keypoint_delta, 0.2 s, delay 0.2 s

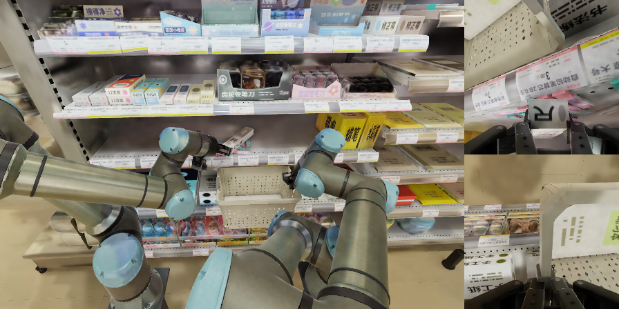R 234 587 639, -13 91 40, -99 -12 -3, 4. L -30 470 733, 45 54 71, -84 0 54, 37. Camera 1316, 0 56 83, 100 1 0

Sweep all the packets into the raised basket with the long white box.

R512499500495499500504501500 L519501501538500477476500515
